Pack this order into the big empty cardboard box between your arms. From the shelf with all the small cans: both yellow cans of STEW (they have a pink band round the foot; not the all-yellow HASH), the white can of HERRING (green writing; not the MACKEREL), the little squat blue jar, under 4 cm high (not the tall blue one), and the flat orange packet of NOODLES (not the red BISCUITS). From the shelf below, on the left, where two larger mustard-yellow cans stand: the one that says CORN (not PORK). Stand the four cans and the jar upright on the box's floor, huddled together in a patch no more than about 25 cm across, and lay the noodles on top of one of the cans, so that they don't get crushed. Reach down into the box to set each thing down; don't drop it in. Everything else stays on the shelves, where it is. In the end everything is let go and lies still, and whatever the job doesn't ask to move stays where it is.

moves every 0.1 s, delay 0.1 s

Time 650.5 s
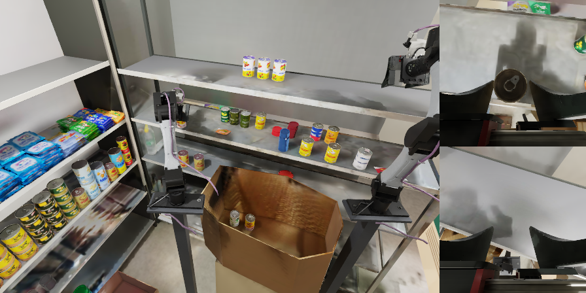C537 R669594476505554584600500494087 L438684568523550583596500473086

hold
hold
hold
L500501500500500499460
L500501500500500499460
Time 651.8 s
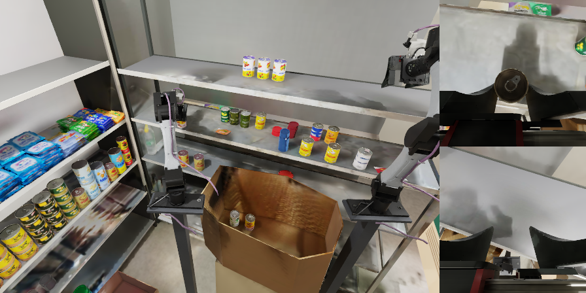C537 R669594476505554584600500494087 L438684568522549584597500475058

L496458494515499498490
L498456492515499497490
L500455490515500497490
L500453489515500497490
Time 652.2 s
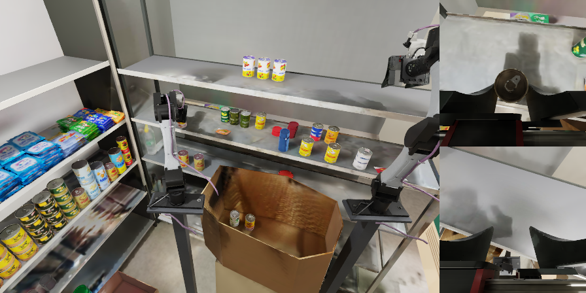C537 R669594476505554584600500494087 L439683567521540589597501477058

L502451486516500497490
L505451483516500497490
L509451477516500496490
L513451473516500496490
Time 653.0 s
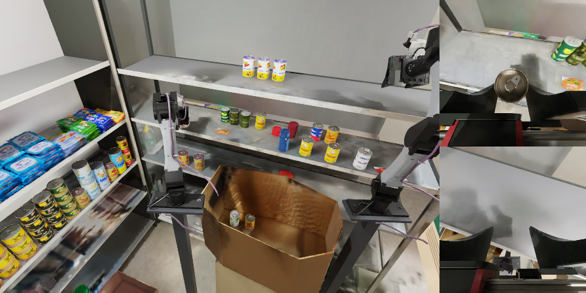C537 R669594476505554584600500494087 L445673553520521596598498480058

L528459453507494501490
L533465446506492501490
L539477440503491501490
L540486438502489501490
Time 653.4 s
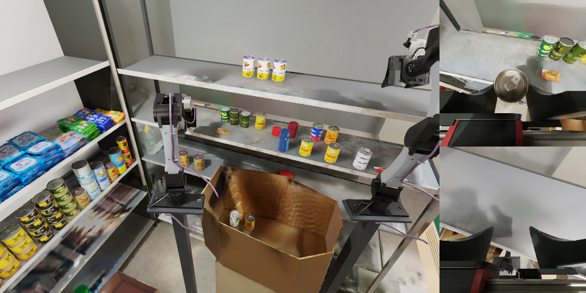C537 R669594476505554584600500494087 L458668537518522596598499482058

L539497440500487500490
L536507441499486500490
L533520444496484500490
L531529446495483501490
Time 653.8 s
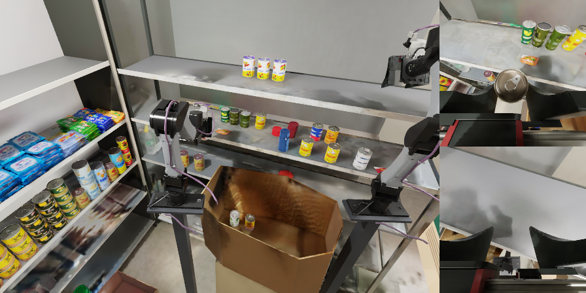C537 R669594476505554584600500494087 L478673516514527595599500485058

L528529450496481500490
L525529453496480500490
L521527461497480498490
L519520470500481496490
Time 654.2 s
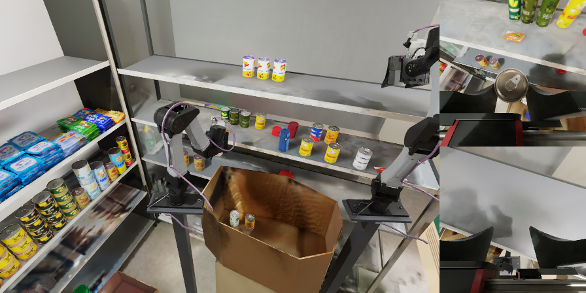C537 R669594476505554584600500494087 L496686497507537593600504491058

L515511481504482495490
L514506487505484494490
L508503492505486495490
L502502495504489496490
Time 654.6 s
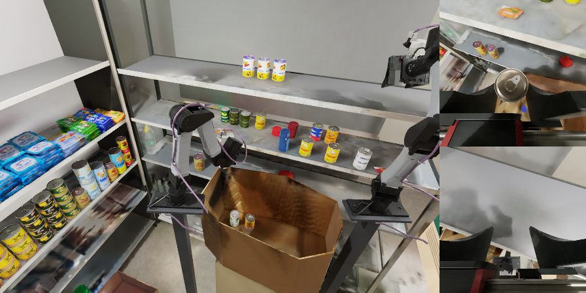C537 R669594476505554584600500494087 L503695487497541591600505500058

L499496501505491496490
L498491504505493497490
L497489505505494498490
L498489505504495498490
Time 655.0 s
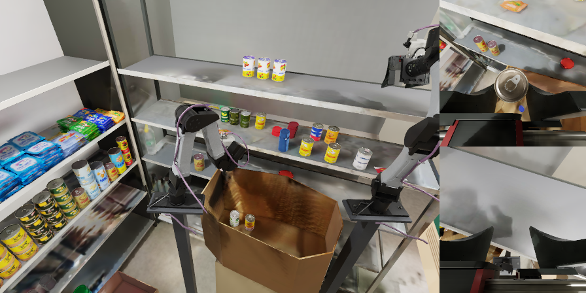C537 R669594476505554584600500494087 L503698486493541591600503506058

L498490505504496499490
L498490505504497499490
L498490505504497499490
L498489505504497499490
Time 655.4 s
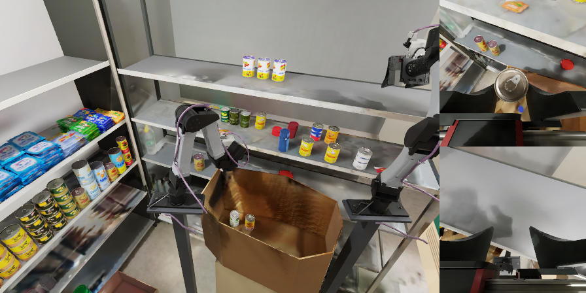C537 R669594476505554584600500494087 L503698486493540591600503507058

L498490504503497500490
L498490504503497500490
L498489505504497499490
L499489505504497499490
L499489505504497499490
L499489505504497499490
L499489505504497499490
L499489505504497499490
L499489505504497499490
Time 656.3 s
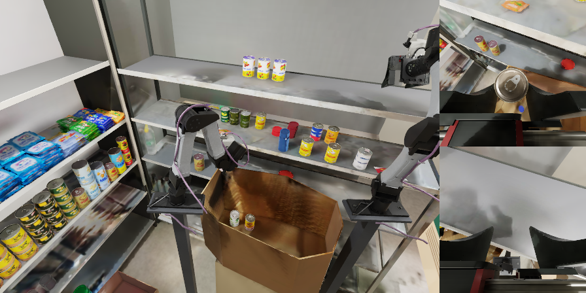C537 R669594476505554584600500494087 L503698486492541591600503507058

L499490504504497499490
L499491503503498499490
L500493503
L501494502
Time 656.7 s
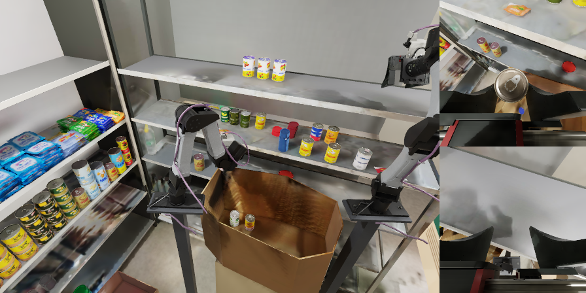C537 R669594476505554584600500494087 L503697486490539592600504509058

L501494502
L502494502
L502494502
L502494502
L501494502
L501494502
L505500498
L508505494500499498490
L513518486499497498490
L515532479497495499490
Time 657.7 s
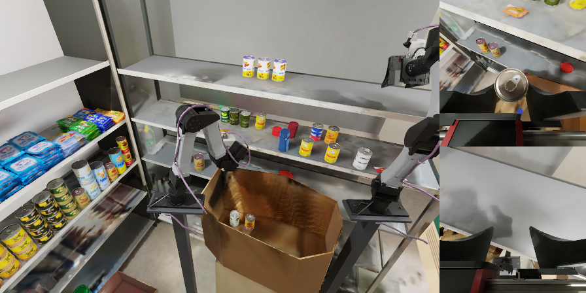C537 R669594476505554584600500494087 L505697485491538592600503509058

L514550473496493499490
L514558471497491496490
L510566472499489494490
L505570474500488493490
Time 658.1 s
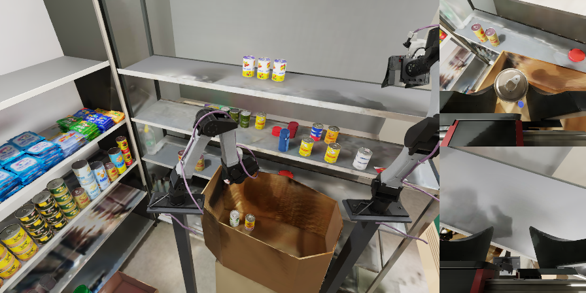C537 R669594476505554584600500494087 L511714476486544589599509511058

L500573478501488492490
L496574480501489493490
L492575483500490494490
L490576485500491496490
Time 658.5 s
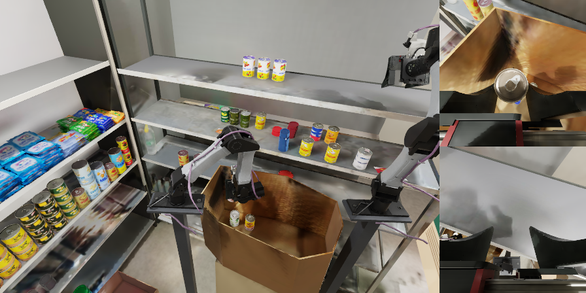C537 R669594476505554584600500494087 L514739468480546586598505520058

L488579488499493497490
L487581488499494498490
L485581489498495500490
L486580490498496501490
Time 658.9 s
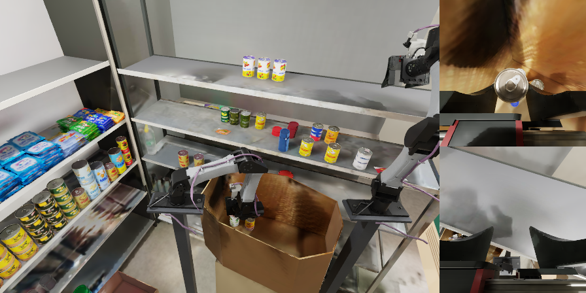C537 R669594476505554584600500494087 L514766465476547585596501526058

L485571492498497502490
L484563493498498502490
L484550494499498503490
L483541495499499504490
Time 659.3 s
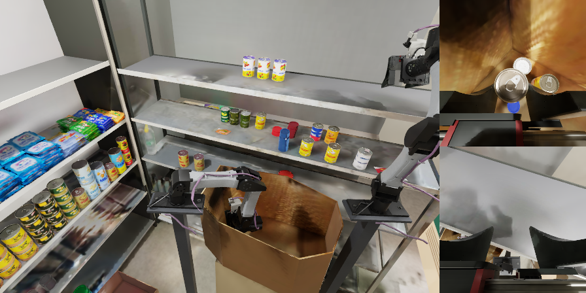C537 R669594476505554584600500494087 L514790464475548584596499529058

L484532495499499504490
L483527495498500504490
L482522495498500505490
L481520495498500505490
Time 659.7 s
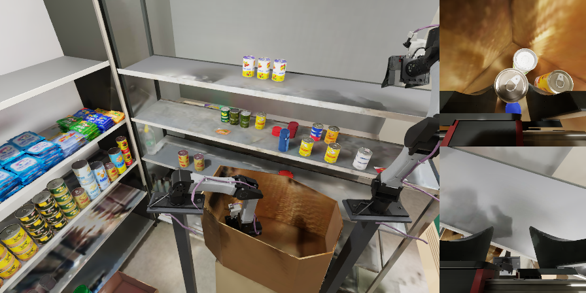C537 R669594476505554584600500494087 L515800464475548584596497530058

L484516496498500505490
L485513496499500505490
L484509496499500505490
L483506496499500505490
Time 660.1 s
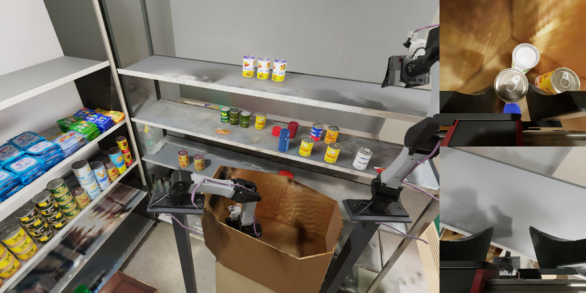C537 R669594476505554584600500494087 L516804464476548584595496530058

L481505495498500506490
L481505495498500506490
L481505495498500506490
L480505495498500506490
L480505495499500506490
L482504496499500505490
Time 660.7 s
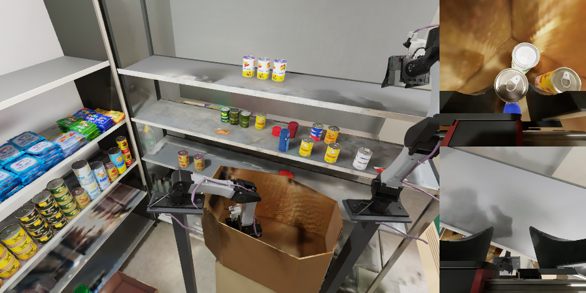C537 R669594476505554584600500494087 L515804464475548584596497529058

L485504496499500504490
L487503497499500503490
L487502497499500503490
L487503497499500503490
L486502497499500504490
L486502497499500504490
L486503497499500504490
L487502497499500504490
L487503497499500503490
L487503497499500503490
L487503497499500503490
L486502497499500504490
L486502497499500504490
L487502497499500504490
L487502497499500503490
L488502497499500503490
L486503497499500504490
L497496500500500501530
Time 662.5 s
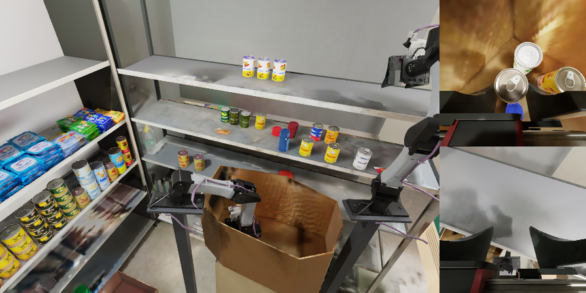C537 R669594476505554584600500494087 L514804464475548584596499529058

L510490503500500498530
L508490502500500499526
L508491502
L509486505
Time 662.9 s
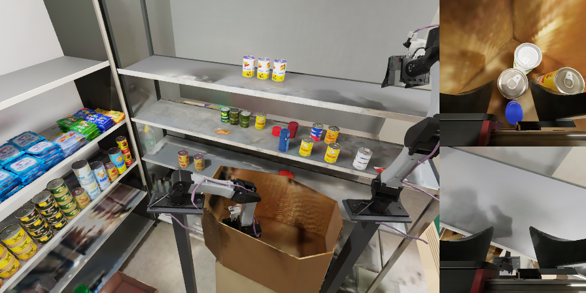C537 R669594476505554584600500494087 L515804464475548584596498529086

L508482508499499500500
L506472507
L506466506
L502457505
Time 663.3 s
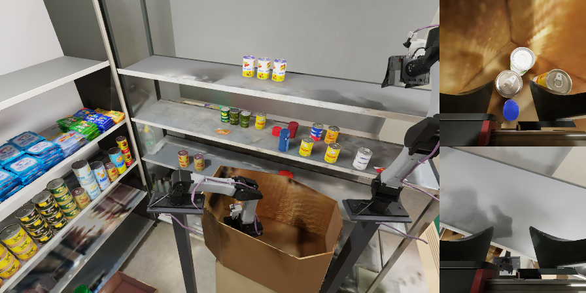C537 R669594476505554584600500494087 L517799464476548584596497529086

L499451503
L496437502
L496427502499500501500
L498419505
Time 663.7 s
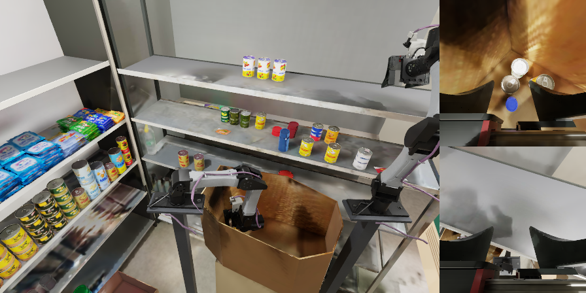C537 R669594476505554584600500494087 L516782464475548584596499529086

L500416507499501499500
L497416510499502500500
L494417511498503502500
L490420513498504504500
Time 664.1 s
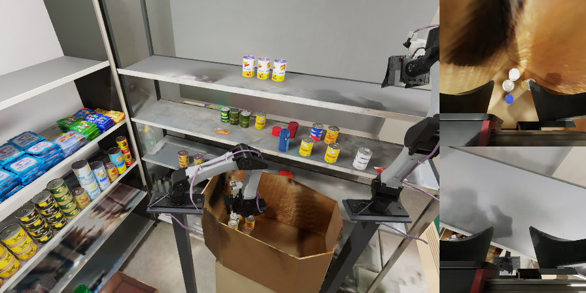C537 R669594476505554584600500494087 L517754466478548585596495527086

L488422514498505504500
L483427516497506505500
L478430517497507506500
L469437520496508507500
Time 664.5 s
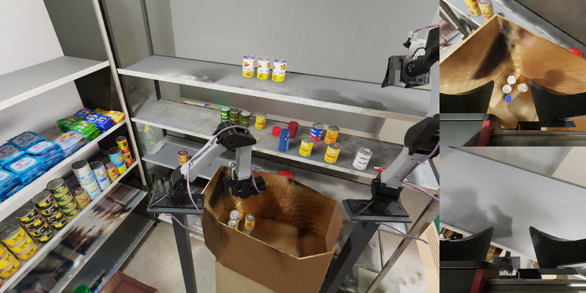C537 R669594476505554584600500494087 L516727471483548586597492524086

L462444523495510508500
L447459528493512510500
L437473530492515512500
L431492528491517514500
